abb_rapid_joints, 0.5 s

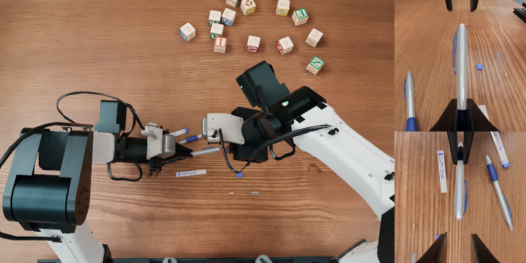R joints 32 94 65 -47 -23 -56, 256 -20 119, -2 43 -90, 100 0 -2, 21. L joints -5 109 38 -6 74 76, 256 70 61, -1 -97 -26, -100 0 2, 10. Camera 30 54 898, 32 -1 -95, -1 -100 0
T_ROB_R: MoveAbsJ [31.8,94.1,65.2,-47.0,-22.9,-56.1], vmax, fine, tool0;
T_ROB_R: g_MoveTo 21.3;
T_ROB_L: MoveAbsJ [-5.2,109.3,37.8,-5.7,74.5,75.7], vmax, fine, tool0;
T_ROB_L: g_MoveTo 10.1;

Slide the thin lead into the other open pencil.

T_ROB_R: MoveAbsJ [30.3,92.9,65.5,-49.3,-23.3,-57.6], vmax, fine, tool0;
T_ROB_R: g_MoveTo 22.0;
T_ROB_L: g_MoveTo 6.8;
